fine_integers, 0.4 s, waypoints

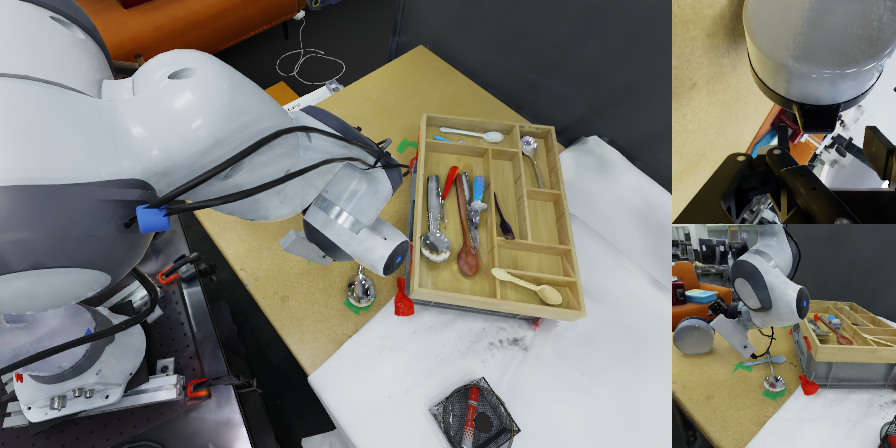R 445 179 115, -26 88 -39, -56 19 81, 58. Camera 348 -286 791, 20 42 -88, 90 -43 0
44533,17889,11544,-9788,23234,16645,5813

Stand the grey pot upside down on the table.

43768,19293,10301,-9935,23238,16656,5780
